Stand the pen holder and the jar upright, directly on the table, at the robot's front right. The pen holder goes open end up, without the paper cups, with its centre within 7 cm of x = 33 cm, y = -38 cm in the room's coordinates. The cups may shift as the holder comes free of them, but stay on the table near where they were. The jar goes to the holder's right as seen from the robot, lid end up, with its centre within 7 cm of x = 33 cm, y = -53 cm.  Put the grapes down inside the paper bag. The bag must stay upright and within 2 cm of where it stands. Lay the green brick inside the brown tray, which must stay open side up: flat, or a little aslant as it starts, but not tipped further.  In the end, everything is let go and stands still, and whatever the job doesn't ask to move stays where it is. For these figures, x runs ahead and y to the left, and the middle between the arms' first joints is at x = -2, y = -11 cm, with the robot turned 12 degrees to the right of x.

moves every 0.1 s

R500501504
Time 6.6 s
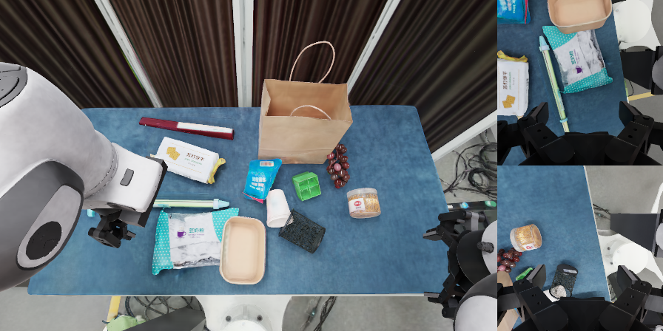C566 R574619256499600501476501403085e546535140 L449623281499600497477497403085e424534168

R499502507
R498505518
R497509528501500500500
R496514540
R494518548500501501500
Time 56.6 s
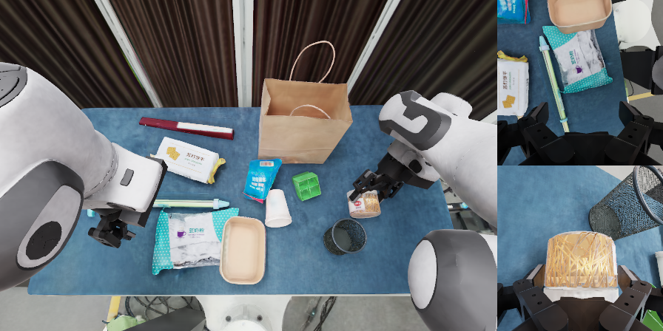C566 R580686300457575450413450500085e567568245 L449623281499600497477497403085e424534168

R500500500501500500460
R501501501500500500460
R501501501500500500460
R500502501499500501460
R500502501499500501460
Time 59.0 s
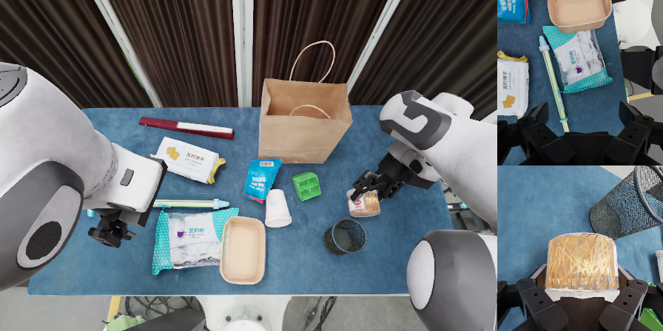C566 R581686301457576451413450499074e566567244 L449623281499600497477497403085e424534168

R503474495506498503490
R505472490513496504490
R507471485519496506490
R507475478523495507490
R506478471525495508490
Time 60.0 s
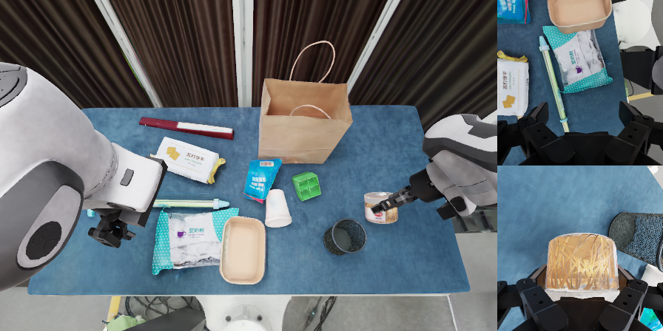C566 R589680296450585487424449460074e570549228 L449623281499600497477497403085e424534168

R499489472527494508490
R500489472527493508490
R500490472527493507490
R501490473527493507490
R500489474527494506490
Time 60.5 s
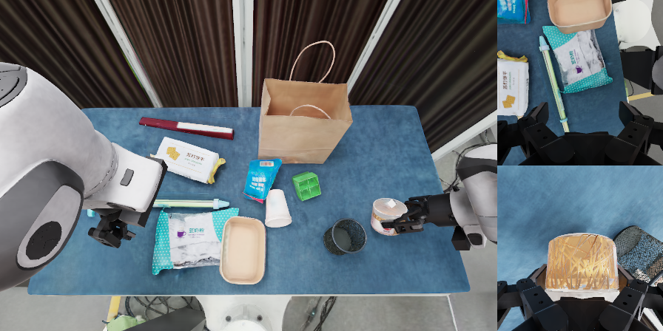C566 R593680290441580511433459437074e575544221 L449623281499600497477497403085e424534168

R500489475527494506490
R500489476527494506490
R499489476527493507490
R498488476527493508490
R498488477527493508490
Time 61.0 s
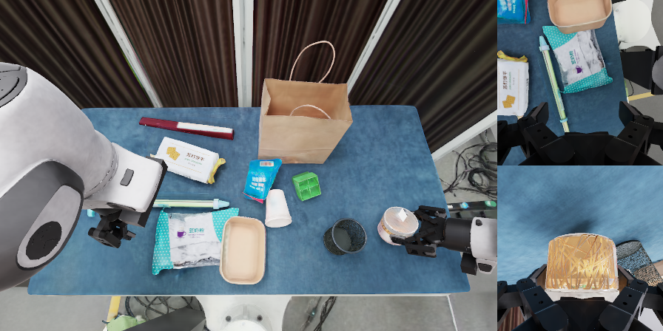C566 R597680284434568531442479421074e581544216 L449623281499600497477497403085e424534168

R499490478527493508490
R497497481523493508490
R496505484520494507490
R493511489514496506490
R492514493510497505490
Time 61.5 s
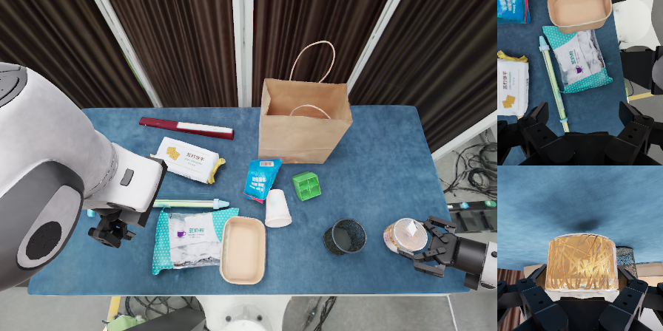C566 R600680278428554543448498415074e588546215 L449623281499600497477497403085e424534168

R491512497506497504490
R492510500504498503490
R493504501503499503490
R493503501502499503490
R493503500502499503490
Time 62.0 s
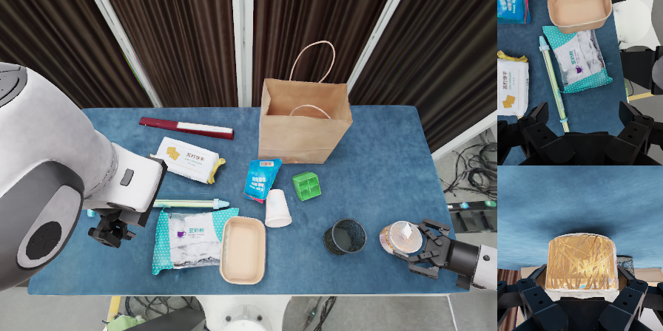C566 R599684278426552543449500414074e591549217 L449623281499600497477497403085e424534168

R494504499502499503490
R494506499502500503490
R494504499502500503490
R493502499502500503490
R493499499
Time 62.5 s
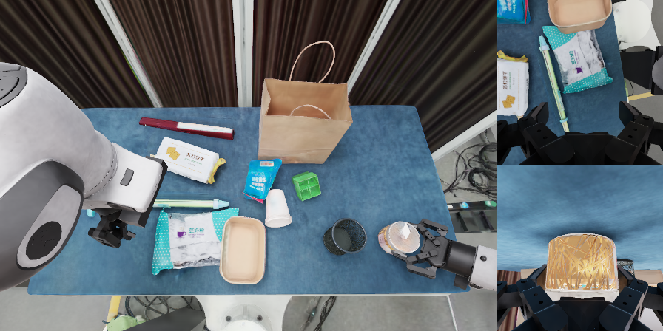C566 R599686278426552543449500414074e592551219 L449623281499600497477497403085e424534168

R493499499
R493498499
R493498498
R494498498501500502514
R495499498501500501511
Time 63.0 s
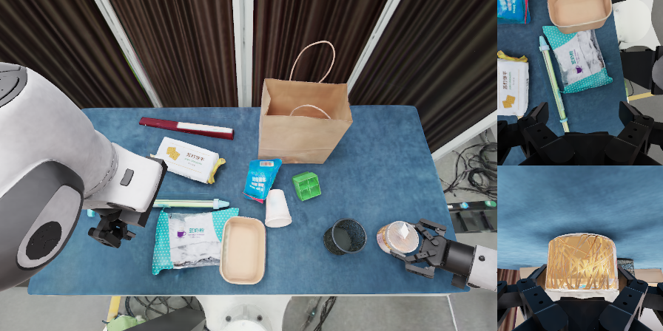C566 R598686278425550544450500414074e593551219 L449623281499600497477497403085e424534168

R497499498500500501511
R498499498500500500507
R498500497
R499500497
R499500498
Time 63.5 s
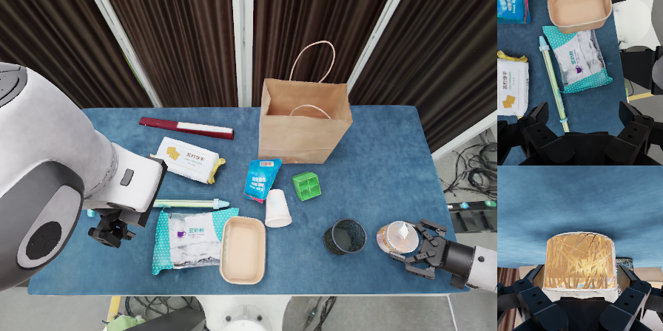C566 R598686278425549544450500414084e593551218 L449623281499600497477497403085e424534168

hold
hold
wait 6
R503499497
R506498496
R515497490
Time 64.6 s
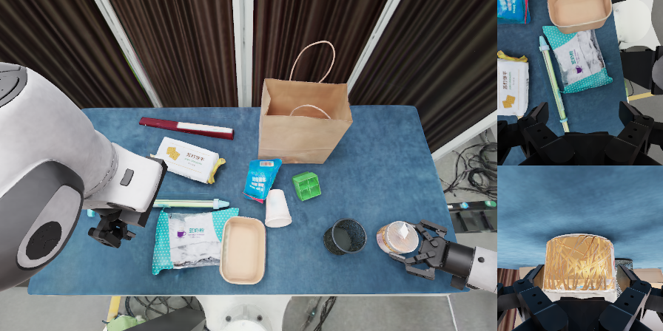C566 R598687277425550544449500414084e593551218 L449623281499600497477497403085e424534168

R524496485
R531486481497502498500
R535476479495503497500
R525463485492505495494
R513453491489507494494
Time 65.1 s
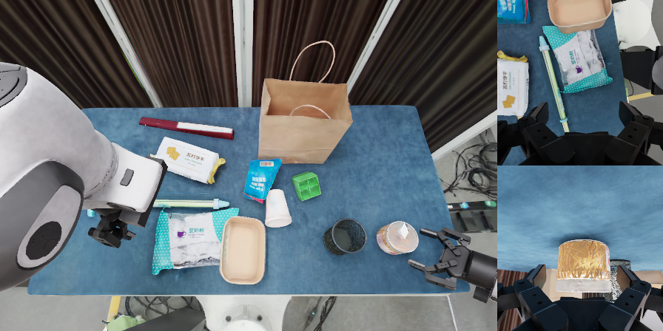C566 R609682272431554547444500417082e592548214 L449623281499600497477497403085e424534168

R492456501487508493495
R475462508486509492500
R460471513486508492500
R454478516487508492500
R453482519488509492500
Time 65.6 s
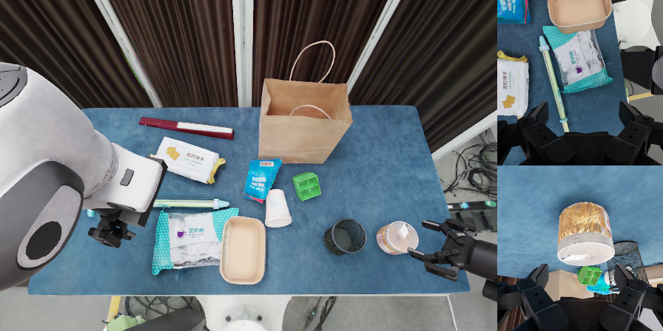C566 R602671277443568545435495424079e577536204 L449623281499600497477497403085e424534168

R455483521489510493500
R457483522490511493500
R458482523490511493500
R459482524490511493500
R458482524491511493500
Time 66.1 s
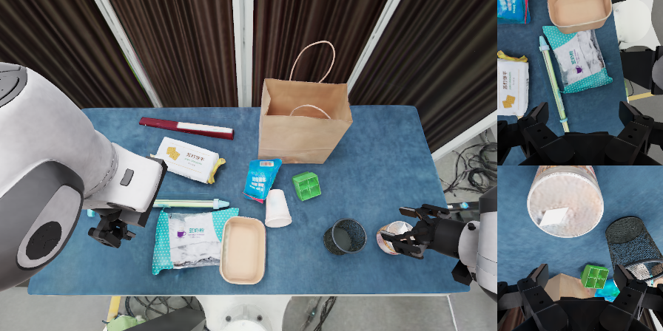C566 R587666286456580541425493434079e565531197 L449623281499600497477497403085e424534168

R458486525491511493500
R458490524491511493500
R458496524491511493500
R459501524490510493500
R459505524489509493500
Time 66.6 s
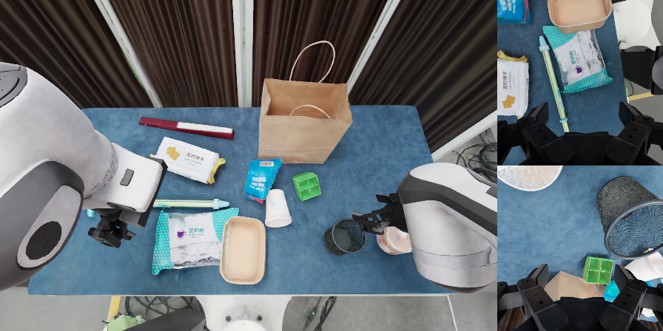C566 R571664294470588537416494446079e558530196 L449623281499600497477497403085e424534168

R460508525489509493500
R460512527490510493500
R461516530490510493500
R464518531490509493500
R467518531491508494500
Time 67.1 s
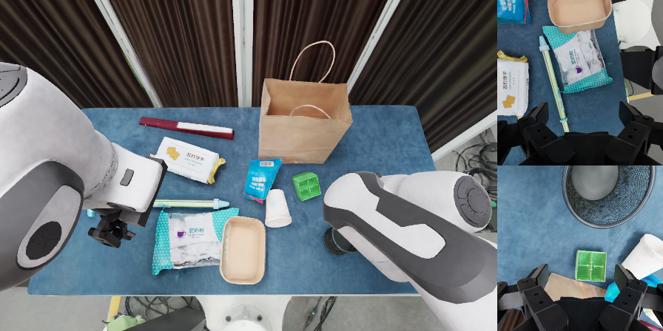C566 R557665300483594529410497457079e554531200 L449623281499600497477497403085e424534168

R474517530493507495500
R480516527494506496500
R486514524495505496500
R488513522495504497500
R490512520496504497500
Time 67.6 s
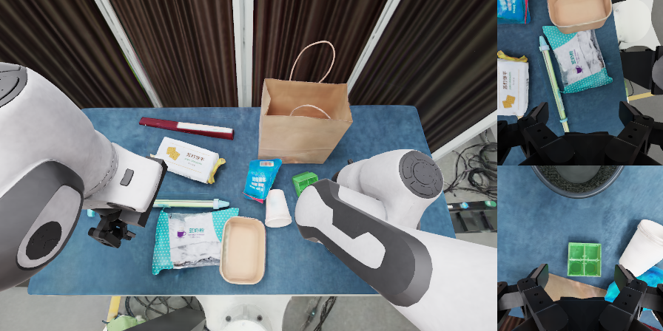C566 R549667306489596525407499463079e553533205 L449623281499600497477497403085e424534168

R490511518496503497500
R493510515496502498500
R493510514496502498500
R493510514495502498500
R492510514495502498500
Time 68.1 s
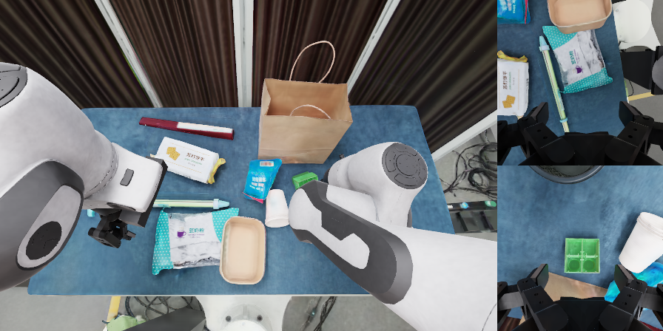C566 R547668308491597524406500465079e552534207 L449623281499600497477497403085e424534168

R491510514495502498500
R493510513496502498500
R496510511496501498500
R498509510496501498500
R499508509496501498500
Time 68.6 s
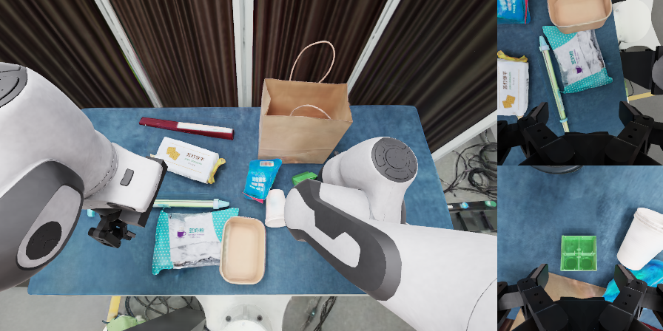C566 R545669309492597522406500466079e551534209 L449623281499600497477497403085e424534168

R500508509497501498500
R499508509497500498500
R499508508
R499506507
R500504504
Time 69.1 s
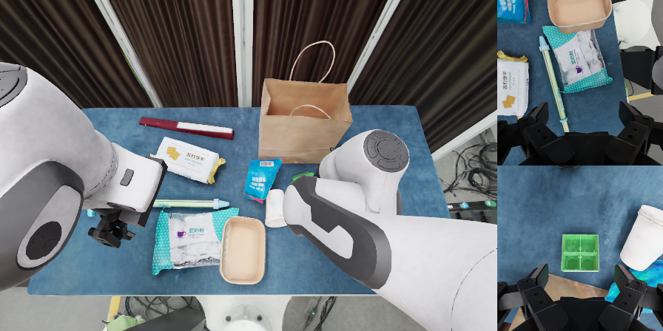C566 R545670311493598520406500466079e550536212 L449623281499600497477497403085e424534168

hold
R500498499
R500497498
R500496497
R500496497
R500496497
R500496497
R500496497
R500497497
R500497497
R500497497
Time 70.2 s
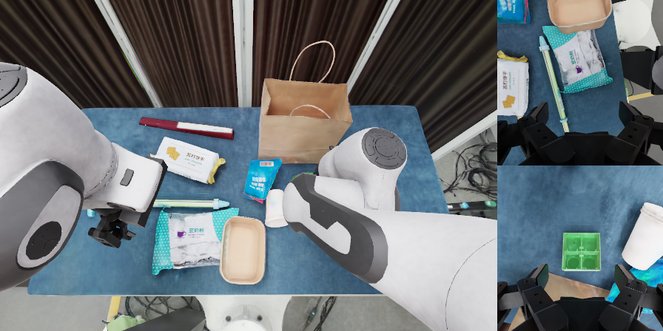C566 R545671312493598520406500466079e550536213 L449623281499600497477497403085e424534168

R500498497
R500499497
R500500497
R500501498
hold
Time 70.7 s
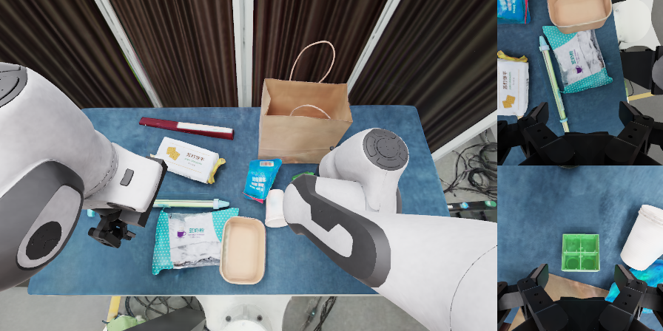C566 R545671311493598519406500466079e550536212 L449623281499600497477497403085e424534168

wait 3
R500505502
R500509503
R499519505
R498529507
R498535510
R498539512
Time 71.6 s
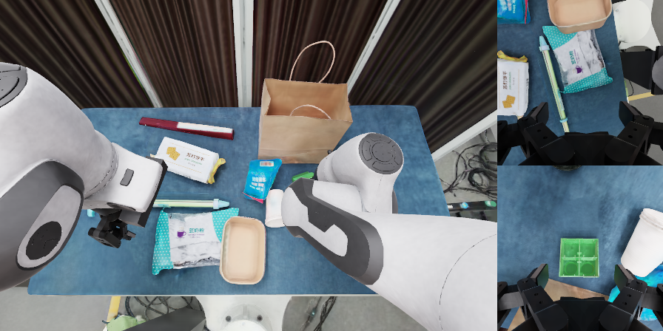C566 R544674310494598519406501466079e550537214 L449623281499600497477497403085e424534168

R498538514
R499534516
R499529517
R499525518
R499522517
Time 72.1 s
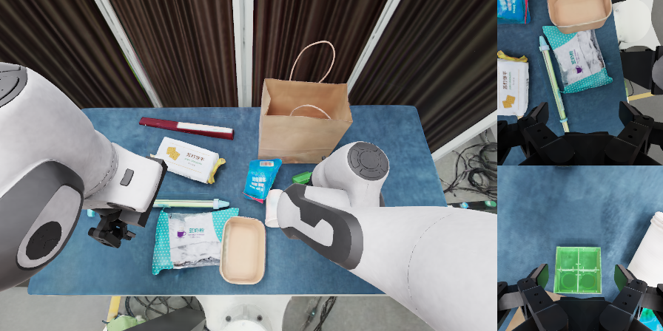C566 R544682311495598518406501466079e549541220 L449623281499600497477497403085e424534168

R499521516
R499521516
R499521516
R499521515
R499521515
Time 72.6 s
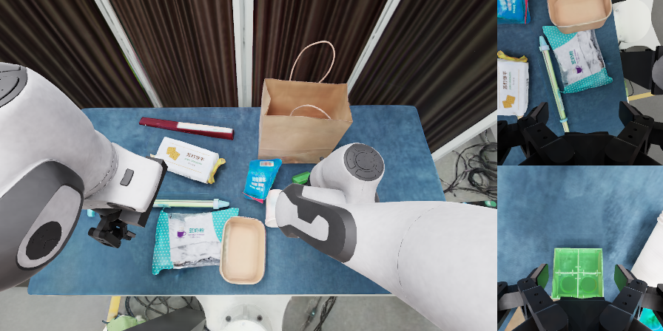C566 R544685312495598518406501467079e549542223 L449623281499600497477497403085e424534168

R499518514
R500516514
R500514514
R500512513
R500512513
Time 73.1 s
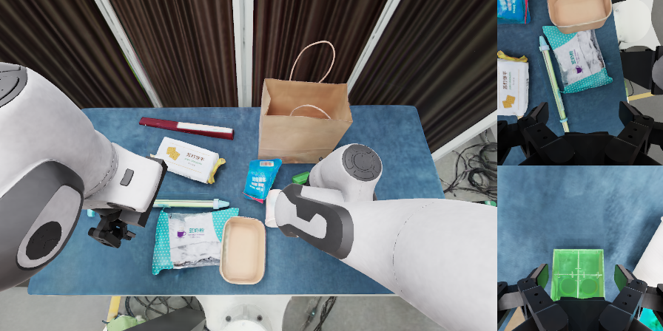C566 R544687312495598518406501467079e549544224 L449623281499600497477497403085e424534168

R500512513
R500512511
R500510508
R500507504500501501460
R500502501500501500460
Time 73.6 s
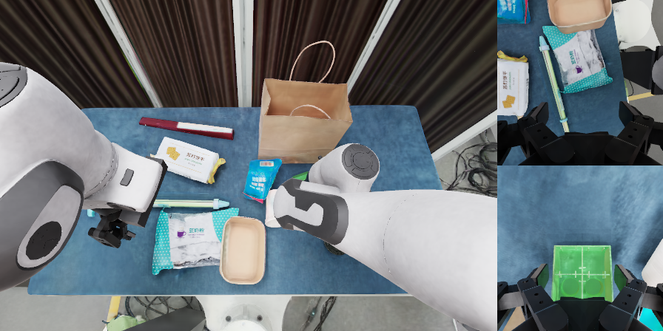C566 R544690315493598519406500467071e549546228 L449623281499600497477497403085e424534168

R499498500500500500460
R500495499500500500460
R500496497500500500460
R500496497500500500460
R500496497500500500460
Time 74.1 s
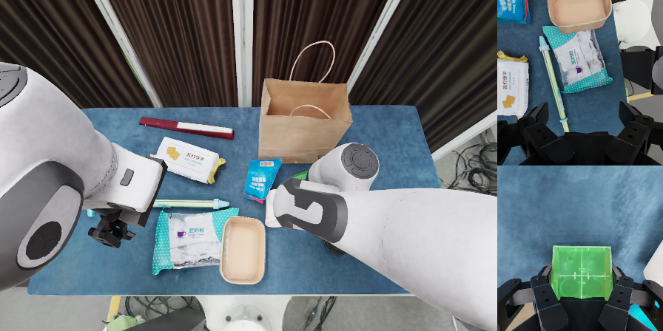C566 R544690316493598520406500467059e549547228 L449623281499600497477497403085e424534168

R500496497
R500496497
R500496497
R500496497
R500496496
R500497496
R500497496
R500498496
R500499497
hold
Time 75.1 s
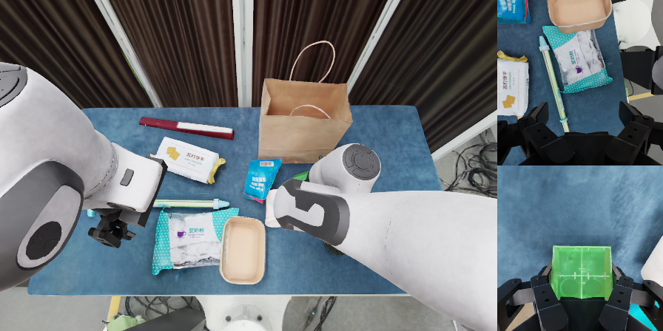C566 R544689315493598520406500467059e549546227 L449623281499600497477497403085e424534168

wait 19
R500495500
R500489499
R499475495500498501490
R499461490500496501490
R494452483501491502490
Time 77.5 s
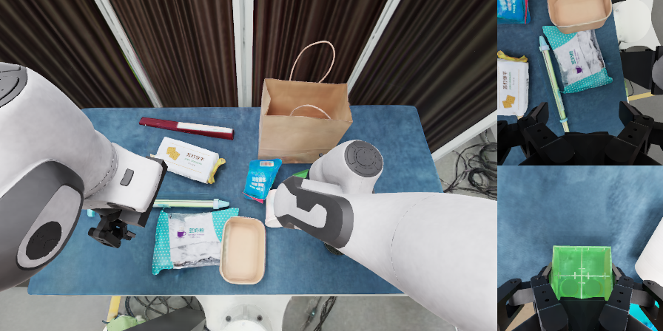C566 R543685315492598520406500465059e549543224 L449623281499600497477497403085e424534168

R491447475501486503490
R485451467502481504490
R483457463502477505490
R482464462502475505490
R482468462503474505490
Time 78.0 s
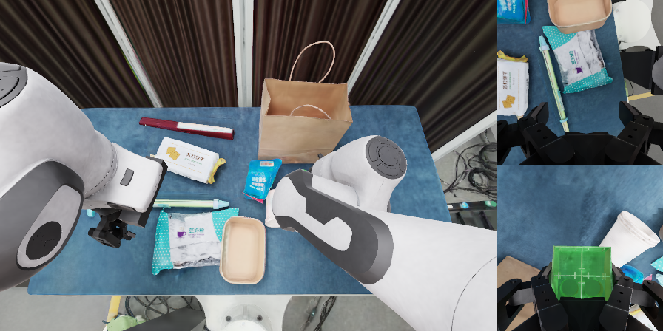C566 R534669307480596519419495442059e551535210 L449623281499600497477497403085e424534168

R480476462503475505490
R479482462503475504490
R477491460503476504490
R476498460503477504490
R476503459503477504490
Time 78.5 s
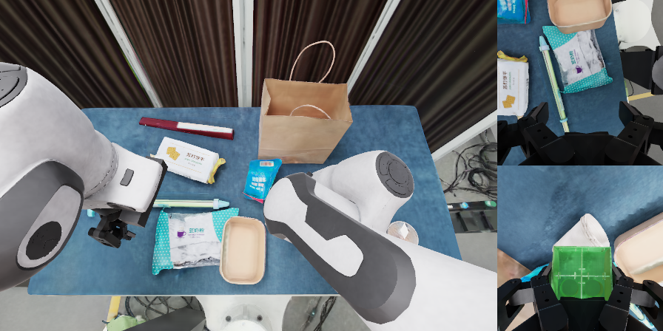C566 R522665296468593514442492419059e550531200 L449623281499600497477497403085e424534168

R476505459503477504490
R475505460503477504490
R474505460503477504490
R472504460503477504490
R472504460503477504490
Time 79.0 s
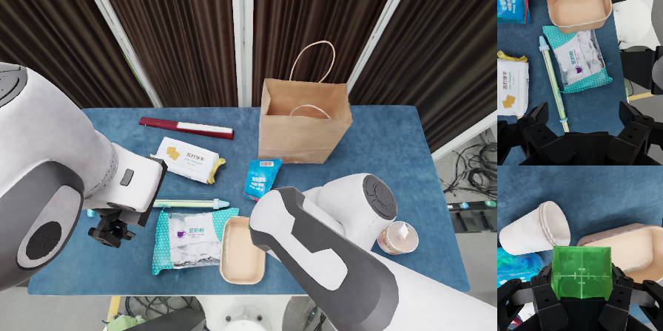C566 R511668284459591507467492406059e548530198 L449623281499600497477497403085e424534168

R474505463503479503490
R476507465503481503490
R481510472503485502490
R486514478502489502490
R492517485502493501490
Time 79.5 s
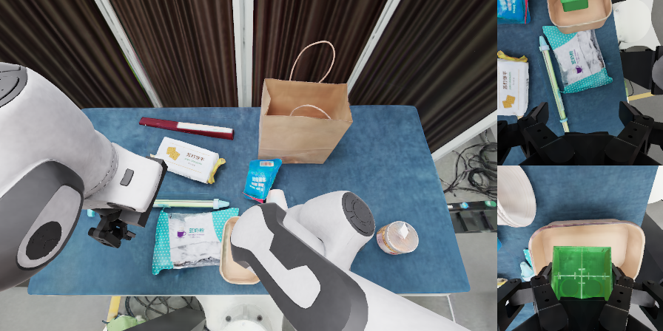C566 R500671272453588499491494401059e546530198 L449623281499600497477497403085e424534168

R495520491501496500490
R498522496
R500523499
R500523501
R500521502
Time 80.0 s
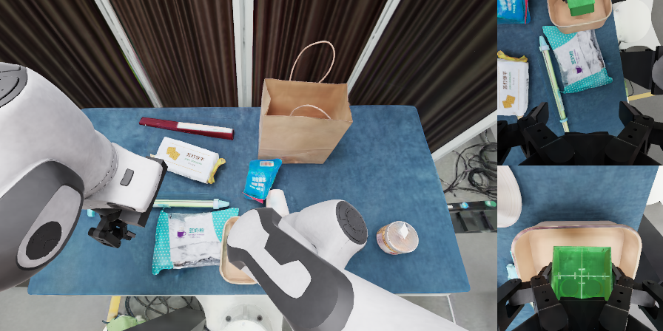C566 R498676269453588497494494400059e545531201 L449623281499600497477497403085e424534168

R499519504
R498518505
R498517506
R498517506
R499514506
